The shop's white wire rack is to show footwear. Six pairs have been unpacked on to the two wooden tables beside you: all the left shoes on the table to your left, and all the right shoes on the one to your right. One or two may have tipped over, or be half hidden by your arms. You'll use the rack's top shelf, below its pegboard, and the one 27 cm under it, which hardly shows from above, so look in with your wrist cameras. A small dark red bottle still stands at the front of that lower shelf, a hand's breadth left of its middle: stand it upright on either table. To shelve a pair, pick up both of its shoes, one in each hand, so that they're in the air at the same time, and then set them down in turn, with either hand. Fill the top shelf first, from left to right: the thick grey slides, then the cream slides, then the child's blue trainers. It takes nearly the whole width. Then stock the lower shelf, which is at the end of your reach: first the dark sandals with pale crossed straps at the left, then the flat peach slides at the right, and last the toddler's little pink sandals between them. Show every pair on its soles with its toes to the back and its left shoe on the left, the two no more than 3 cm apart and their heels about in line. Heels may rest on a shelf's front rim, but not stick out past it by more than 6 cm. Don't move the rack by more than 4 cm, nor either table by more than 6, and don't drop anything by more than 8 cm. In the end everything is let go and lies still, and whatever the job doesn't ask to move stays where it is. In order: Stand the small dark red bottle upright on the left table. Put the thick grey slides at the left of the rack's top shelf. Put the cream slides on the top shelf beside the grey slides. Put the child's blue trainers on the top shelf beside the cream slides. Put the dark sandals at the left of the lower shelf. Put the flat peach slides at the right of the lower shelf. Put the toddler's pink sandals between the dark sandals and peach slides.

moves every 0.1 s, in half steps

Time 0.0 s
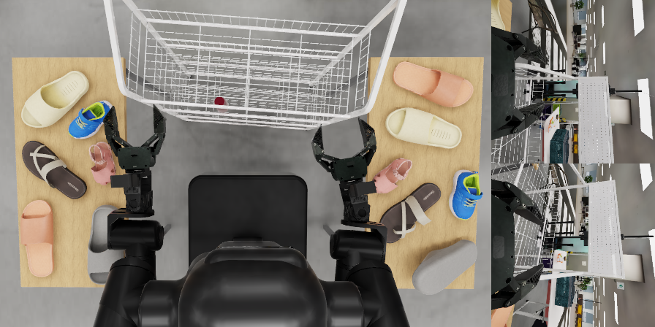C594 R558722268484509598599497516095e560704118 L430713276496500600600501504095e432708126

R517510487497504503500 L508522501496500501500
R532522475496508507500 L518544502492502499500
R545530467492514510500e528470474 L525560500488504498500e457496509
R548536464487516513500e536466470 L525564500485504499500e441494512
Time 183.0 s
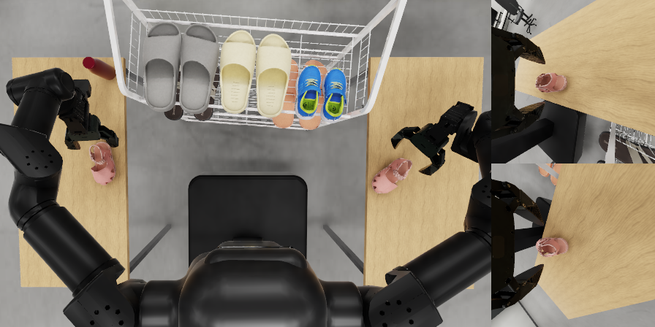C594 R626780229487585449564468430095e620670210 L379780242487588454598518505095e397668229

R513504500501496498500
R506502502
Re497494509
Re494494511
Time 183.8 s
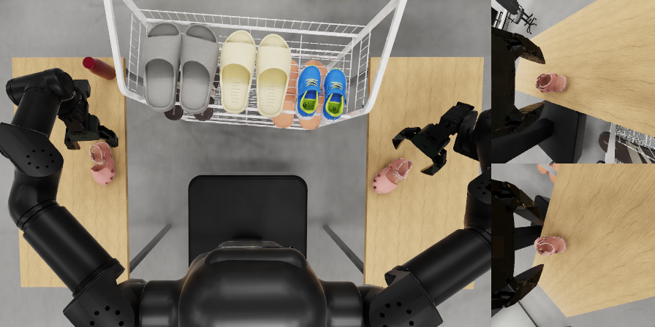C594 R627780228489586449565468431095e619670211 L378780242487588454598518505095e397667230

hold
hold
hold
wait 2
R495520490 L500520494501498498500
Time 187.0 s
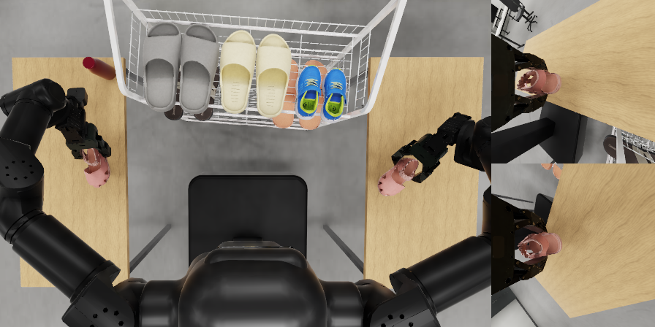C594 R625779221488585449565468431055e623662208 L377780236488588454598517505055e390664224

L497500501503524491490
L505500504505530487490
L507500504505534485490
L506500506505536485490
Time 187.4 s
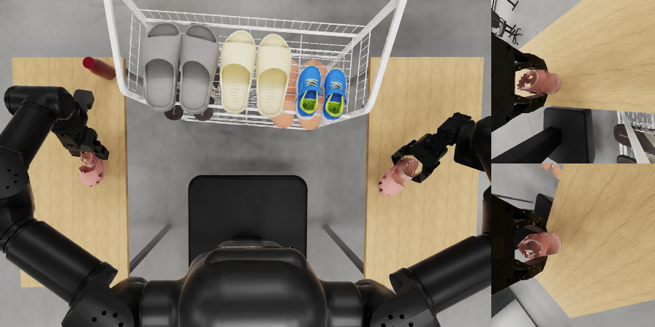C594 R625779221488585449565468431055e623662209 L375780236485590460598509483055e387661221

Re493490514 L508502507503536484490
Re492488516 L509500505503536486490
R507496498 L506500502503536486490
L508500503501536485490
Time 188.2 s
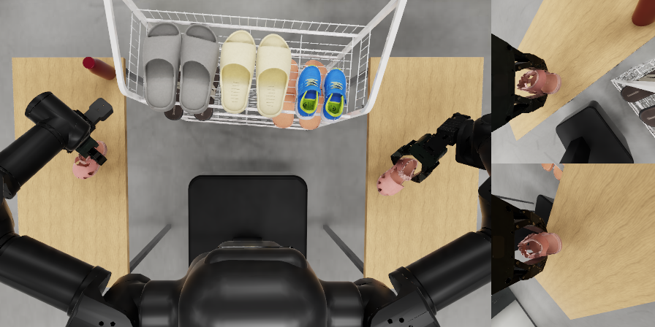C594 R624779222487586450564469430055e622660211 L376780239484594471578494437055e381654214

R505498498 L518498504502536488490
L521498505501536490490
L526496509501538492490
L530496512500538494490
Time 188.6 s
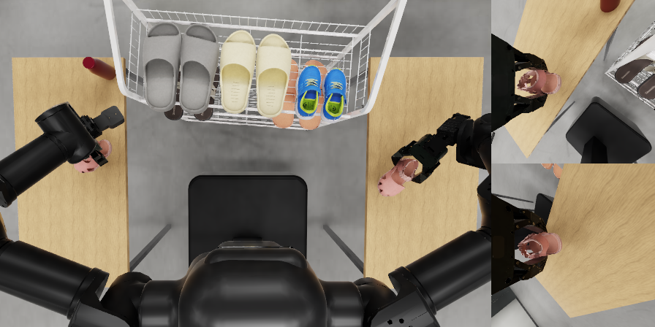C594 R625779221488585449565468431055e621659212 L381779241483596478554490417055e379651212

L530496512499538496490
Re491494514 L533496515499538497490
Re492496512 L535498514501538498490
L539498515501540498490e505496510
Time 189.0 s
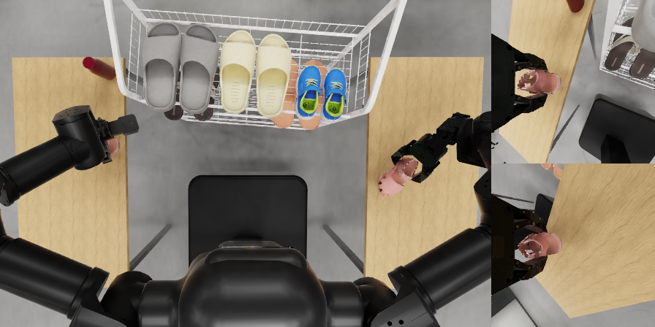C594 R625779221488585449565468431055e620659213 L387778244479596483529490405055e381648214

L540498512499540497490e509496511
L549498512499538497490
L548498514500538500490
L552498516500540500490
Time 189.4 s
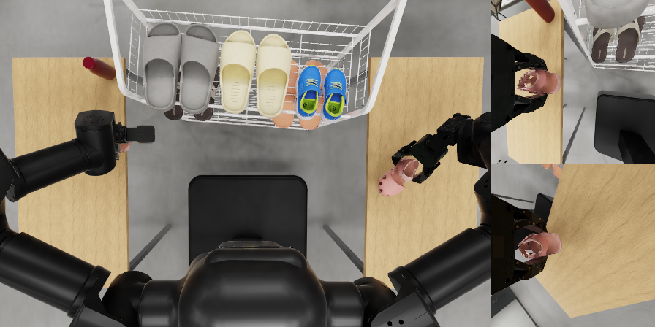C594 R625779221488585449565468431055e621659213 L396778247476596490501490401055e384647218

L553498512501540498490
L557500511501538498490
L560502510501538498490
L564504511501540498490
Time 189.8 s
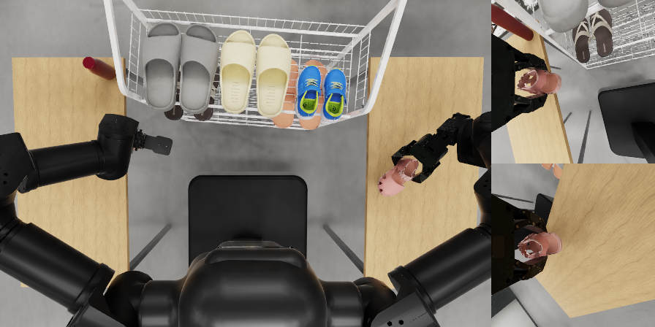C594 R625779221488585449565468431055e620659214 L407778250475597497476491403055e389645224

L564508505499538497490
R476504509501510504490 L566514504499536497490e530512529
R452508515503520510490 L564520503501536496490e531518527
R442510514504524512490 L565528501502532494490
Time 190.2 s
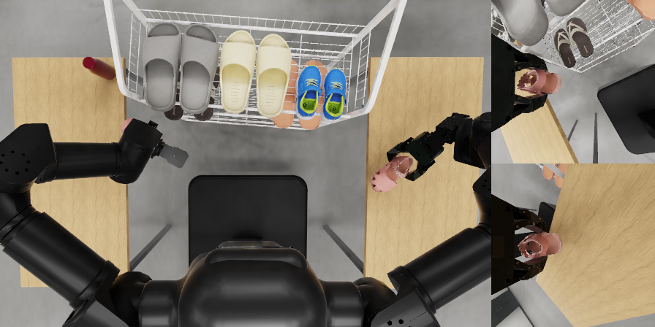C594 R618780224479586453559472424055e620659213 L421781252478597505449493415055e397647231

R434508513504528514490 L563532502501530496490
R434508513501530515490 L560534504501528496490
R433508515499530515490 L561534508502528494490
R436510514500528513490 L558536509502528494490
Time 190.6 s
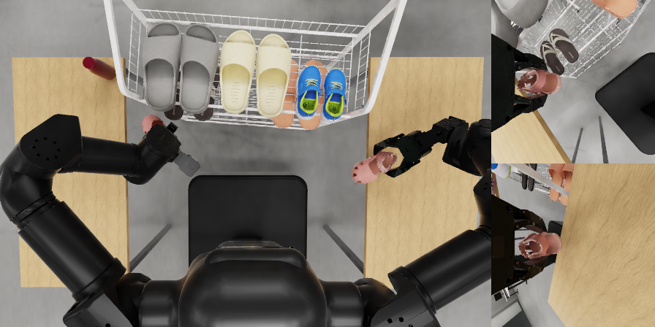C594 R604781229461583461543479412055e621661212 L434788253483598511432496427055e405652237

R433508515500528513490 L557536511504526493490
R433508515497530514490 L555536512504524493490
R433510515497530514490 L556536511504524495490
R436516514498532512490 L558536516506524496490
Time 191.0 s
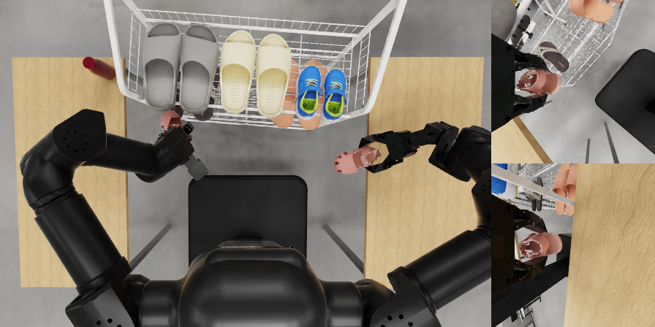C594 R590783234445579472524482405055e622663211 L445795255490598516419502441055e413658241

R436518514498532512490e505520485 L559538514506524496490
R437524512496532511490 L556538515508522496490
R436526514494534511490 L556536515508522496490
R437526512495534509490 L558536516508522496490
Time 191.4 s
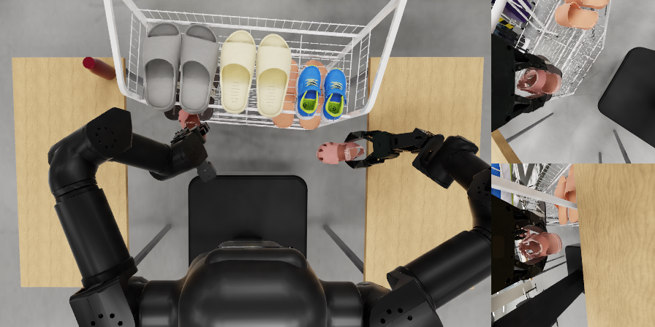C594 R579787238435574484504482402055e622667209 L456802257495597522412506453055e421664243

R437526512495534509490 L557536518508522496490
R435526511493532508490 L556536517508522496490e527544496
R435528511493532508490 L554536521510520497490e522546493
R434526513494532506490 L553538518510518497490
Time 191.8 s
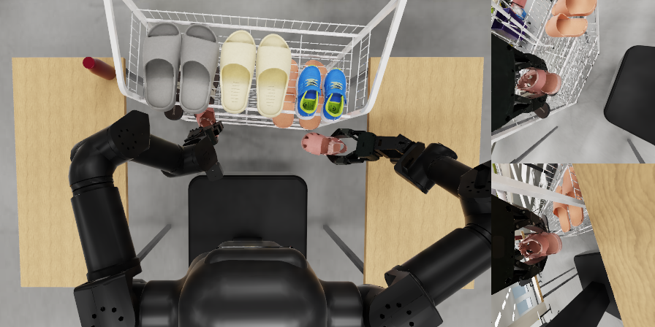C594 R565793243429570502476478405055e620672210 L469810261503596529405512470055e428673243

R436526514492532506490 L556536521510520497490
R435524518492532506490 L553536524511520498490
R437526518492530504490 L550538526511520499490e521552482
R438526519492530504490 L548542527511520499490e517556476
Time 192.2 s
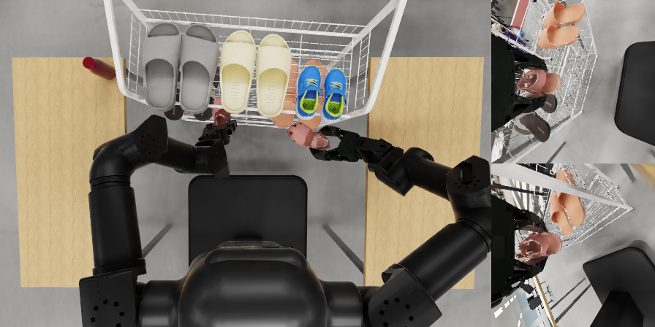C594 R553799249429569517454473415055e617676211 L480818266509593535402515487055e436682241

R438526521492530504490e483534500 L542542531513518498490
R462516506492516504490e493522496 L538544536515522501490
R482502496 L529548538515522505490
L512528527511512504490e501542473
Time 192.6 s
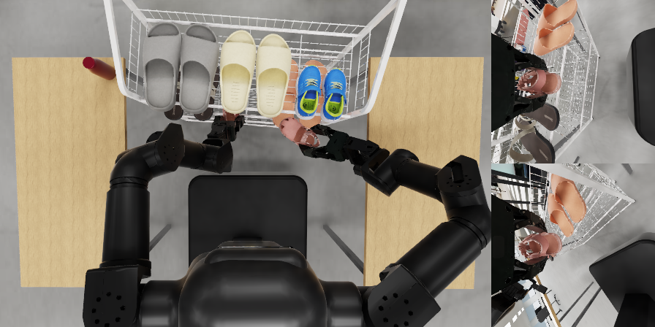C594 R546801251430568521447469421055e615680211 L487827272514590542401514503055e443692236

L506526521e486540472
L495534526
L503530528
L506516519
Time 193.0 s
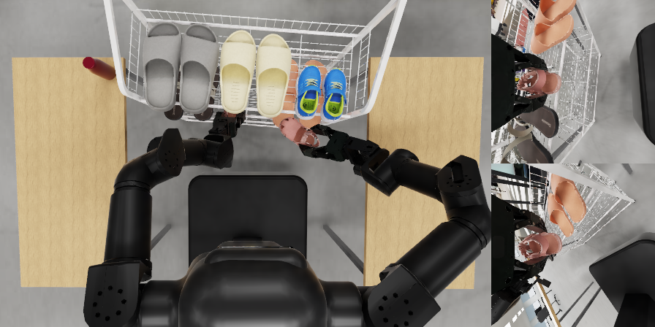C594 R546801251430568521446469421055e615680211 L487833276514589543401514503055e443699231

L503514516e498524480
L506516513e498526476
L495518513
L497512514
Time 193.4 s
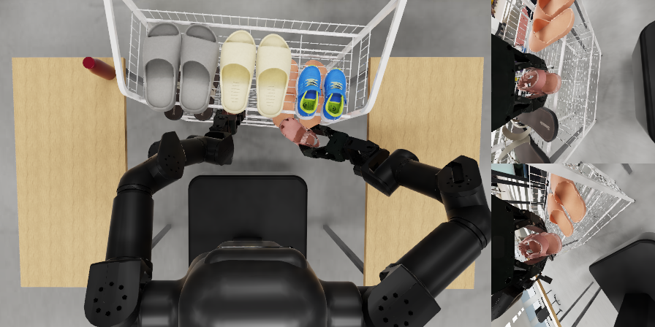C594 R546801251430568521446469421055e615680211 L487836278514589543401514503055e444703227

L504506508
L504508508
L506510508e506518481
L505510510e505520479
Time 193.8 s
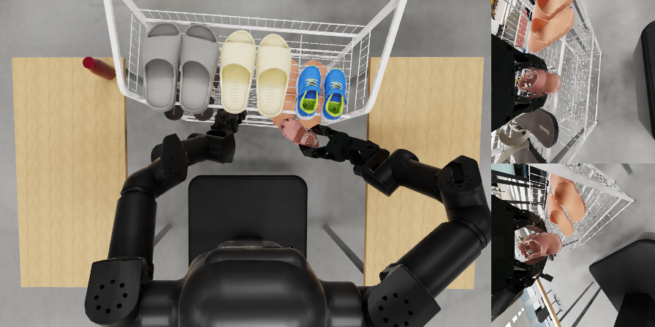C594 R546801251430568521446469421055e615680211 L489837280515589543401514505055e446705225

L496510507
L498504506500500500517
L506500502500500500517
L504498501500500500514
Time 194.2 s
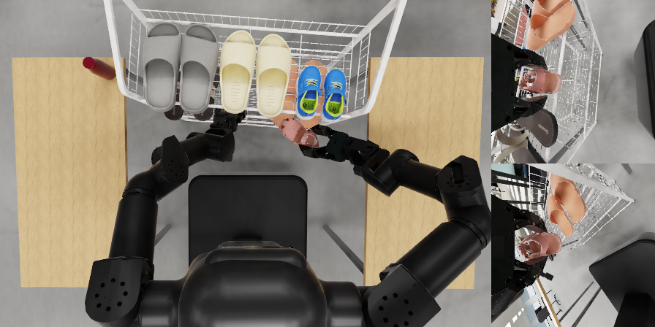C594 R546801251430568521446469421055e615680211 L488838281514589543401514503068e446706223

L504498501500500500506
hold
hold
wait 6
R484512509498510499490 L497482490
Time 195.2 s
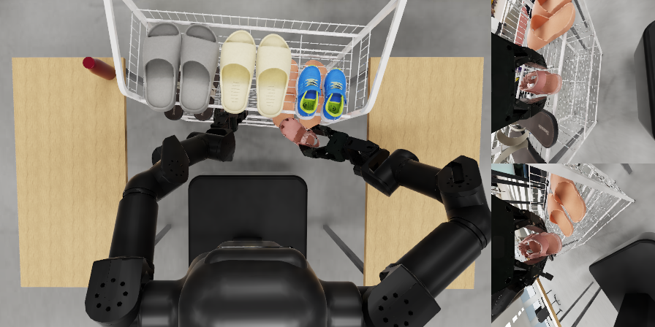C594 R546802252430568522445469423055e615680211 L488838281514589543401514503071e445705224

R466522520496520501490 L494462481
R446528522495524502490 L491448470
R447532524493528502490 L497444461501502498500
R448534522491530501490 L490454450503504499500e428478505
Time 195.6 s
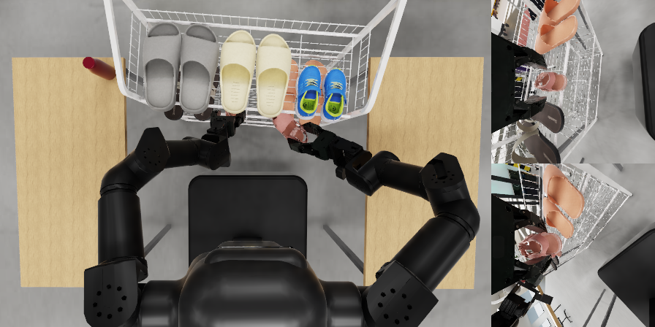C594 R538807256434569531433466434055e610685213 L486828277513589544401513503071e435699230

R449532525490530499490 L483464439503504499500e431490491
R447532524490530499490 L471474435501502498511
R446530528492530499490 L471476437501502498510
R445532524490532499490 L463478441498502499514
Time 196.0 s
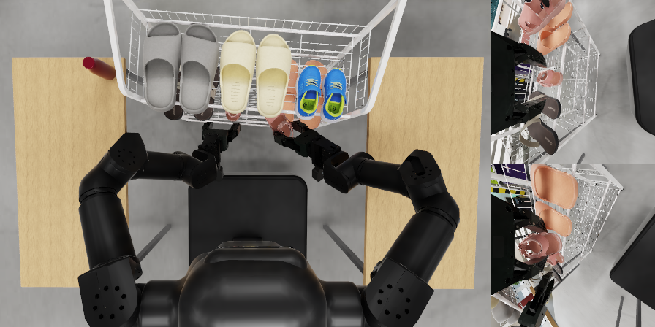C594 R528814261444572540419463454055e603693215 L480822266514587547401513506079e422696229

R447530526491534497490 L464478439498502499509
R445526525491534497490 L463476443498500499512
R447524524490534499490 L462480438498500499508
R452522524488534498490 L463476443498500499506
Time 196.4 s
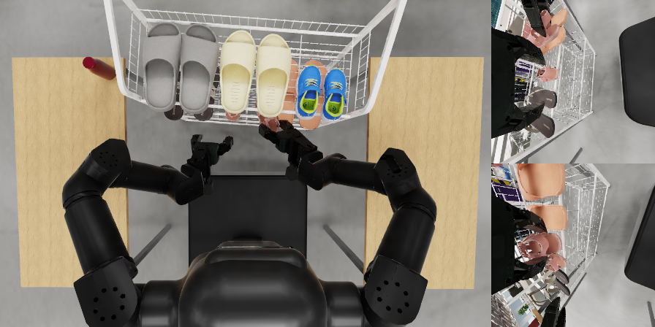C594 R517821267459578547409462483055e591701216 L471816254515588546401513507092e411692226

R454522522489534496490 L461478440
R454520522489532496490e444536491 L462474445
R457520519489532496490e440534490 L463476443
R468522521489532496490 L463474443496498499500
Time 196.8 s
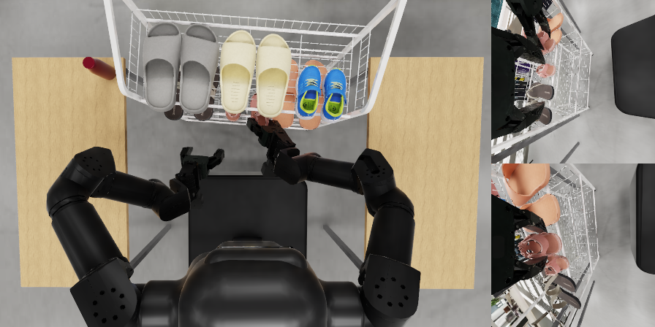C594 R510825270472583548407465506055e580707215 L465812244515588546401513507094e404690224

R469522521489530496490 L463474443e451482471
R490532528494518498490 L464474445496498499500e452484467
R501538534 L468478447494496500500
R516534527 L479484461
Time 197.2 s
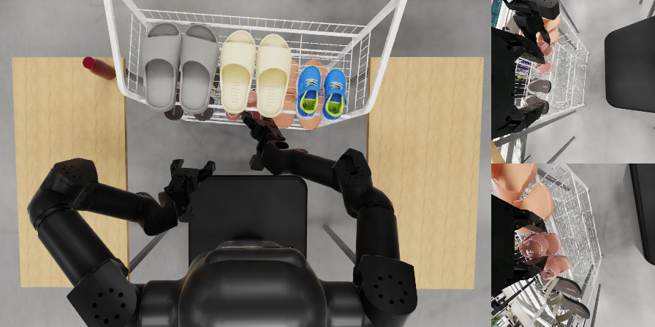C594 R506832275478586547408466520055e568711214 L457806233515589543401514505094e395686218

R507520517 L484486473
R502516511 L481486475
R501514509 L481488475
R503510510 L488490479498498499500
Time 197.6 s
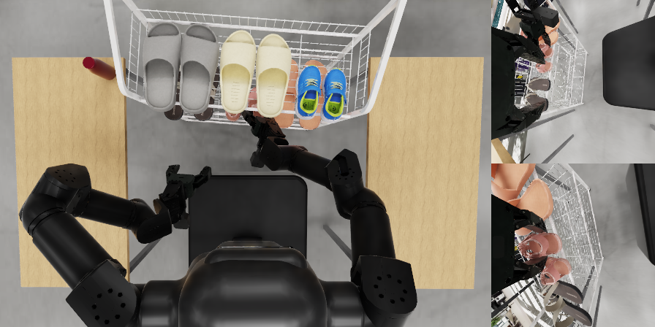C594 R507835278479586547408466520055e563712214 L454803229515589543401514505094e392684216

R499508508 L489492483
R500506506 L490492486
R499504504 L493496489
R500506506 L498498495
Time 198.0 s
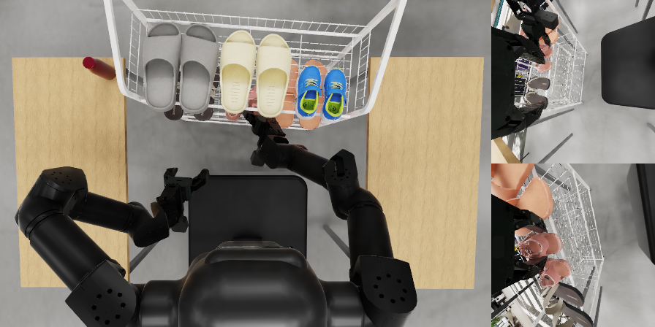C594 R507836279479586547408466520055e560713213 L453802227515589543401514504094e390683214

R497508508
R499510510
R502508507
R503502503500500500517
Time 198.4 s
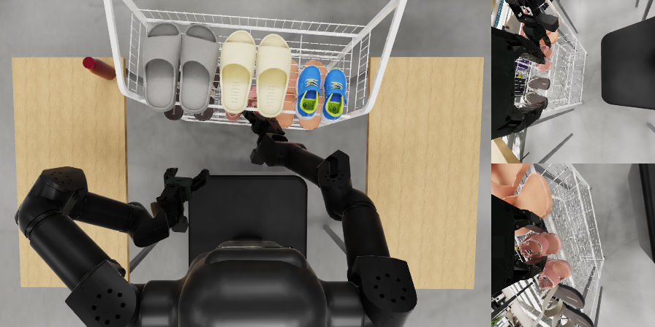C594 R507838280479586547408466520055e557713213 L453802226515589543401514504094e390683214

R502500501500500500517
R499500502500500500514
R499500502500500500506
hold
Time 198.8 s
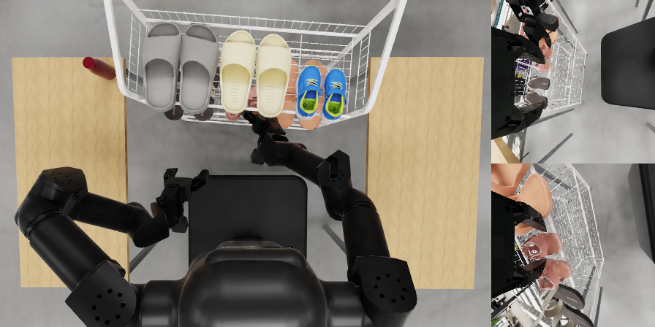C594 R507838280479586547408466520070e558713213 L452802226515589543401514504094e390683214

hold
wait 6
R503484491
R508466482
R512452472
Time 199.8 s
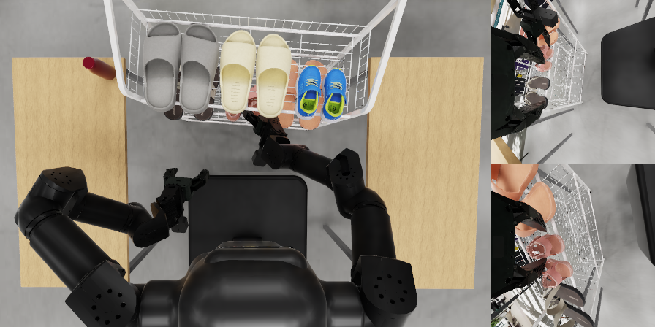C594 R509835279480586547408467520070e564712214 L452802226515589543401514504094e390683214

R503442465
R503446454501498503509
R507452448504498501509
R511464436500498500518
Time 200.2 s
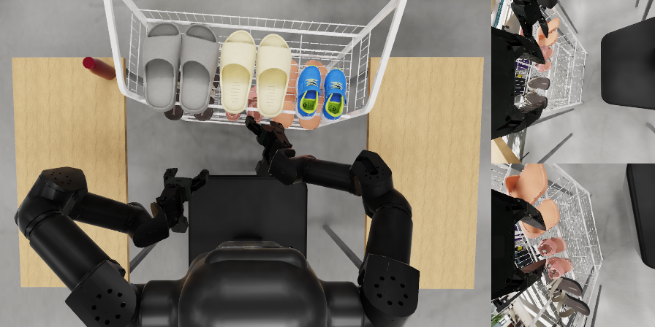C594 R512823269480585549408467519078e581708214 L452802226515589543401514504094e390683214

R512468434499500502514
R513468437499500502513e551496473
R517472432497500501508
R510484459
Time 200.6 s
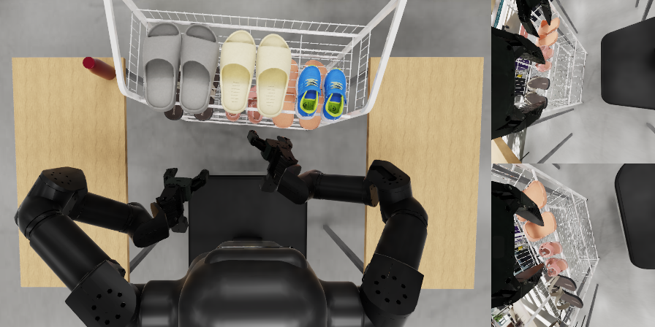C594 R515817257479585548408467519094e590707209 L452802226515589543401514504094e390683214

R505484466
R510480463
R513484456
R507490473
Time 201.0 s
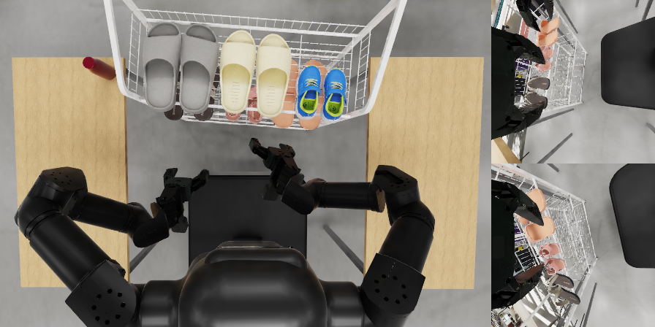C594 R516814251479585548408466519094e594706207 L452802226515589543401514504094e390683214

R507492479
R509490480
R508492477
R506492481
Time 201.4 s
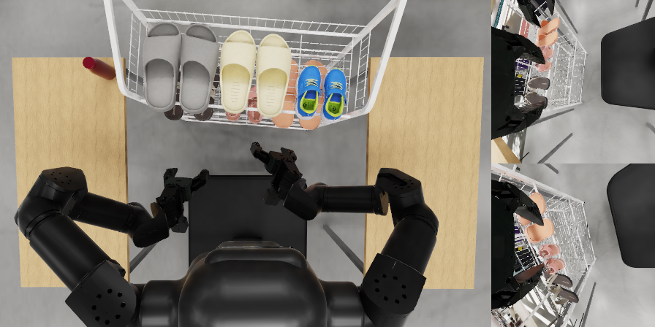C594 R517812248479585548408466519094e596705206 L452802226515589543401514504094e390683214

R506494483498500499500
R508494484
R505494485
R506494487
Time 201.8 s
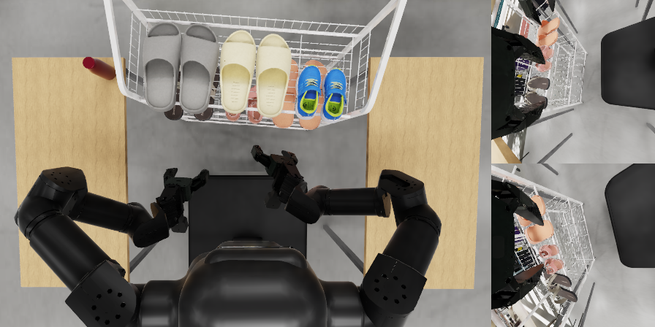C594 R518811245479585548408467519094e598705205 L452802226515589543401514504094e390683214

R506496489
R504498495
R503500497
hold
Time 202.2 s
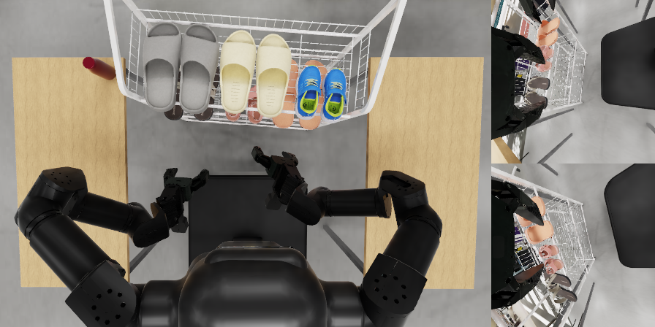C594 R518811244479585548408467519094e598704205 L452802226515589543401514504094e390683214

hold
hold
hold
hold
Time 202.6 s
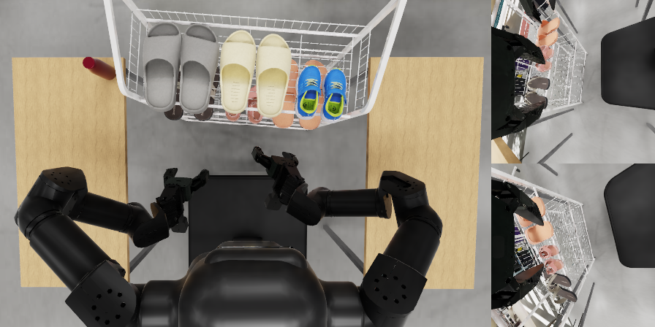C594 R518811244479585548408467519094e598704205 L452802226515589543401514504094e390683214

hold
hold
hold
hold
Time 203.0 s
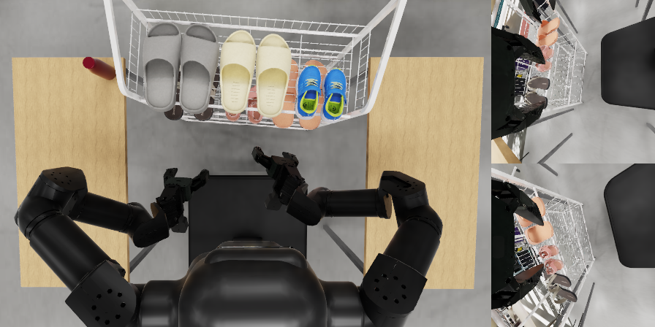C594 R519811244479585548408467519094e598704205 L452802226515589543401514504094e390683214

hold
hold
hold
hold
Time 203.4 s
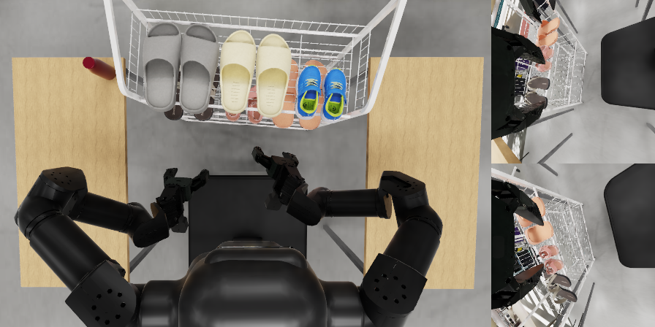C594 R519811244479585548408467519094e598704205 L452802226515589543401514504094e390683214

done
